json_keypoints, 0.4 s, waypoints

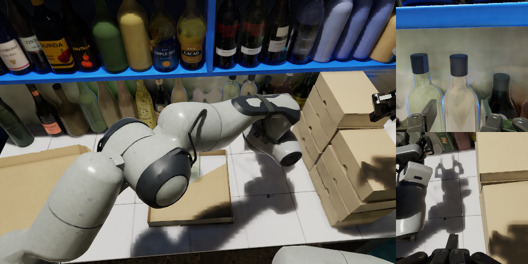R 330 -460 481, 31 13 -94, 0 -99 -14, 0. L 662 -261 251, 98 9 -18, 9 -100 0, 56. Camera -110 -21 962, 64 -1 -77, -2 -100 0
{"right": {"points": [293.3, -476.1, 594.2, 329.9, -450.5, 482.4, 329.9, -470.3, 479.6]}, "left": {"points": [544.5, -271.9, 271.6, 665.6, -299.3, 250.4, 658.7, -223.2, 250.6]}}

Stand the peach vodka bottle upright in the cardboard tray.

{"right": {"points": [293.3, -476.3, 594.1, 330.0, -450.4, 482.4, 330.0, -470.4, 479.6]}, "left": {"points": [612.8, -262.5, 274.9, 733.8, -289.7, 253.2, 726.9, -213.7, 253.4]}}
